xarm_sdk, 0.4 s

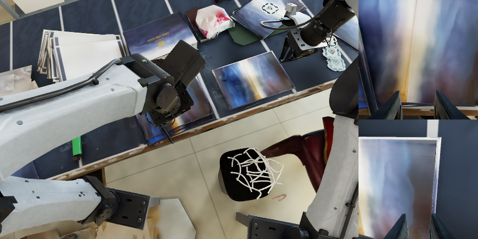R 486 -201 48, -4 30 -95, 48 -83 -28, 22. L 268 99 73, 28 3 -96, 60 -78 15, 31. Camera 58 1 562, 34 15 -93, 17 -98 -9
right.set_servo_cartesian([486.3, -201.2, 47.7, -163.4, -6.8, 28.3])
right.set_gripper_position(189)
left.set_servo_cartesian([267.9, 99.1, 72.8, 171.1, -13.4, 39.8])
left.set_gripper_position(272)

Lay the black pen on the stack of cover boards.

right.set_servo_cartesian([486.1, -200.5, 50.7, -163.4, -7.0, 28.1])
right.set_gripper_position(185)
left.set_servo_cartesian([240.3, 136.2, 65.2, 178.4, -15.9, 41.4])
left.set_gripper_position(275)
